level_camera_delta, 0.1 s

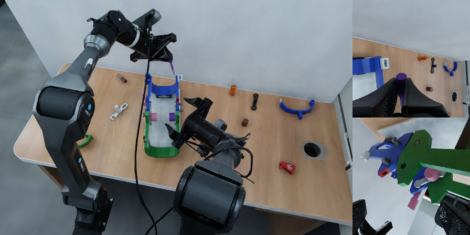R 12 659 469, -54 40 74, -59 44 -67, 90. L -23 577 631, 61 73 30, 78 -61 -12, 11. Camera 807, 1 82 57, 100 -1 0

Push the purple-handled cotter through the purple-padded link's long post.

R500500500500500500501 L524532497511519501489
